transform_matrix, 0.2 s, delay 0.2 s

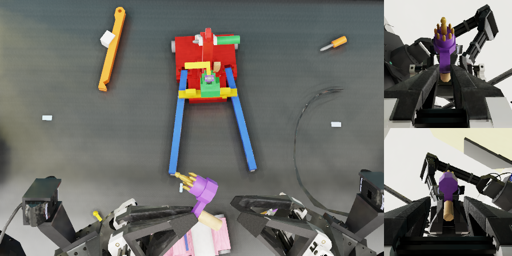R -99 -64 261, 39 86 33, 50 11 -86, 38. L -108 6 263, 47 -86 18, -50 -10 86, 11. Camera -149 -10 780, 27 2 -96, 3 -100 -1
right matrix: 0.771 0.501 0.393 -0.099 -0.505 0.106 0.857 -0.064 0.387 -0.859 0.335 0.261; gripper: 0.038
left matrix: 0.722 -0.504 0.474 -0.108 0.495 -0.101 -0.863 0.006 0.483 0.858 0.177 0.263; gripper: 0.011

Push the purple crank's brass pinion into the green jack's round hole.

right matrix: 0.767 0.507 0.395 -0.097 -0.507 0.101 0.856 -0.058 0.394 -0.856 0.334 0.262; gripper: 0.039
left matrix: 0.721 -0.506 0.473 -0.108 0.495 -0.101 -0.863 0.006 0.485 0.856 0.178 0.263; gripper: 0.000
